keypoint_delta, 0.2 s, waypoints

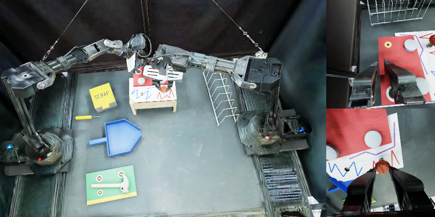R -9 807 471, 2 100 -1, 98 -2 -17, 25. L -70 819 604, 78 62 6, 7 0 -100, 10. Camera 983, -1 91 42, 100 2 0

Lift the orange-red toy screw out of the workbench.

R520472494518499497468501504 L500500500499500510500500490
